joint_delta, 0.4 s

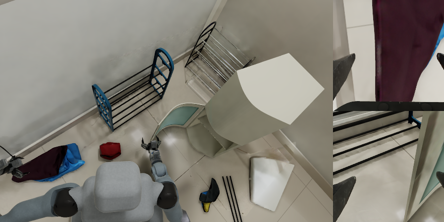R joints -95 70 21 106 16 -7 6, 404 -216 194, 88 11 -47, 13 -99 0, 101. L joints 98 -18 -36 -60 -21 -23 61, 235 594 168, 22 -42 -88, -89 -46 0, 101. Camera -11 -6 1804, 35 -20 -91, -7 -98 19

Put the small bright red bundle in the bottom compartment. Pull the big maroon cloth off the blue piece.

R476485505508503511484500
